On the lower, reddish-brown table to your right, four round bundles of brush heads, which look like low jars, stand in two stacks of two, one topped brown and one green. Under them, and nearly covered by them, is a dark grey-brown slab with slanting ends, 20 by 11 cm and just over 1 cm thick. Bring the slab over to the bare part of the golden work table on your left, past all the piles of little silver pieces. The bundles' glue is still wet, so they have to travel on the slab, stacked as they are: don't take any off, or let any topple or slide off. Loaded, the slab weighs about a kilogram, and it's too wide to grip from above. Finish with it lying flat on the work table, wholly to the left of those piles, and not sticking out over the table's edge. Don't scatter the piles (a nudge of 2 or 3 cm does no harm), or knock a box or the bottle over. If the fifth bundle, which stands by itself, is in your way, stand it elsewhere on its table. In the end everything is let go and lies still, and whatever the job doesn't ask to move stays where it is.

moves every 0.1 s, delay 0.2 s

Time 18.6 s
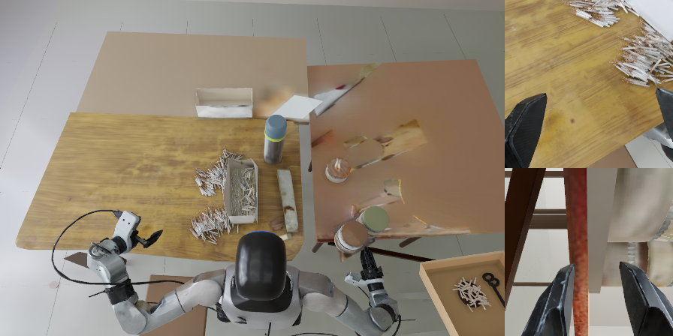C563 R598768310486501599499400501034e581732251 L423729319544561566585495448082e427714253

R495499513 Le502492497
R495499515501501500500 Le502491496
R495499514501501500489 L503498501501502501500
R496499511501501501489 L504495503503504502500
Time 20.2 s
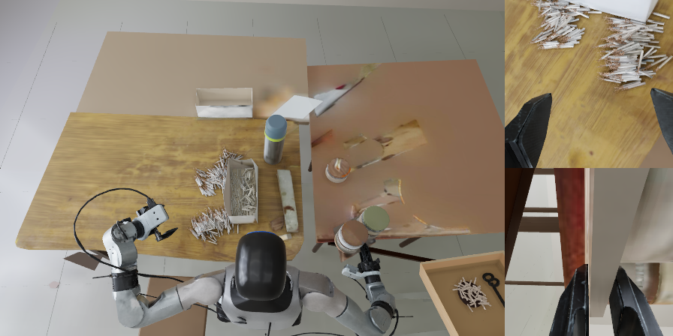C563 R596766315487503599498400503012e581731249 L439725325551569551549525416074e427708258

R488436517517497502490 L520493507506518513495
R484436518516496502490 L521490508507519512500
R488447516515497503490 L512495504505512508500
R484447517515496503490 L512495504505511507500
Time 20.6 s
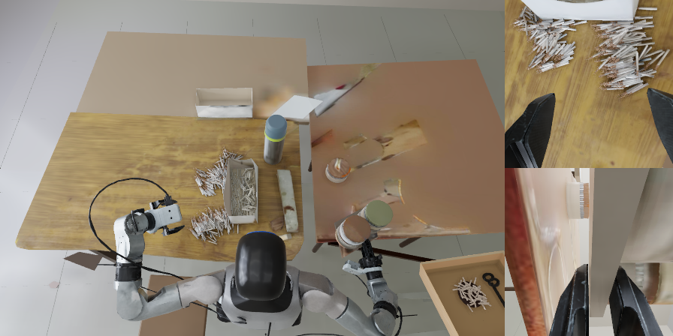C563 R594755318485498599498400497012e582725246 L446723327551574543524536410068e426705262

R480448516513496503490 L514495505506512508500
R482454513513496502490 L511495505505510507500
R476454516514494503490 L512496503507509504500
R472458517513493502490 L513495503509509502500
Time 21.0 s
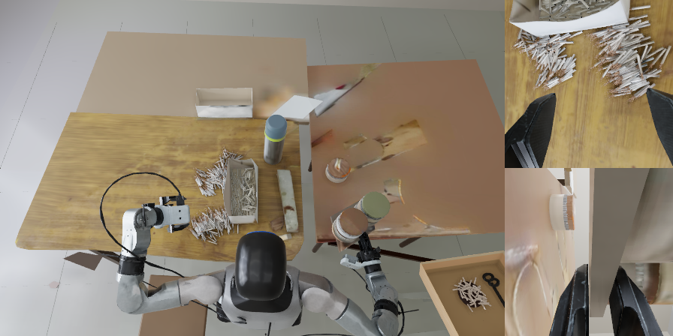C563 R589747321481497598499400496012e582720245 L452722328550577539507542410068e426704265

R472463514511494502490e500502500 L513496503509508501500e501496498
R466463514512492503490e500506501 L513497502509507498495e502497494
R465464514512492503490 L516495502512508496495
R465465515512492503490 L516492502514507496500
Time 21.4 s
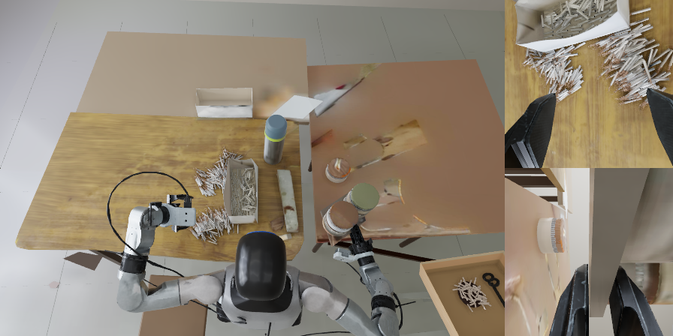C563 R580742326474496597499400496012e582718245 L456722329552575540496549413067e426704266

R462464514512490504490 L516495501513507495500
R460466514512490504490 L517496501513507495500
R463468512511491504490 L515497501512507495500
R461468512511491504490 L516497501512507495500
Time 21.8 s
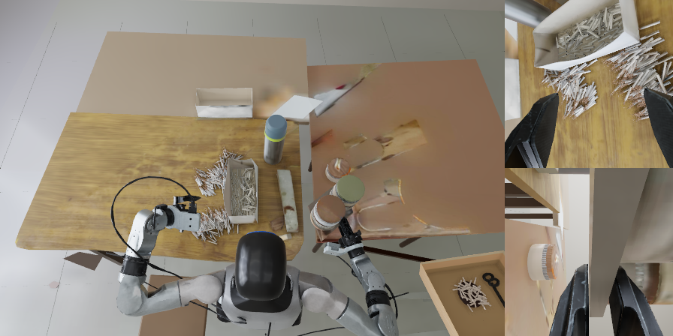C563 R570738331466495594499400494012e583720246 L462720330559566546491562422063e426704264

R459467512510490504490 L515497502513508495500
R462467511510491504490 L514497501512507495500
R461466509510490504490 L515497501513507494495
R460466508510489505490 L518497501514508494495
